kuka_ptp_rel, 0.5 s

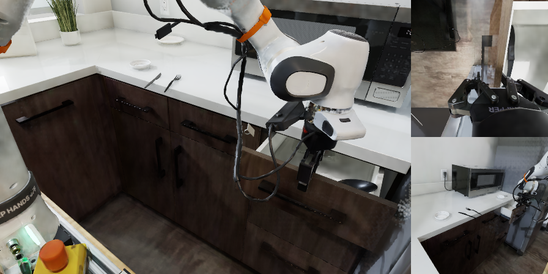R joints -12 38 -28 -105 25 138 33, 499 -399 -54, -2 0 -100, 100 5 -2, 59. Camera -54 -506 398, 67 51 -55, 62 -79 1

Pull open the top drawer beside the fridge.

PTP_REL {A1 -1.56, A2 -6.56, A3 -1.66, A4 -11.66, A5 -0.20, A6 5.29, A7 -5.89}
GRIP(59.6)
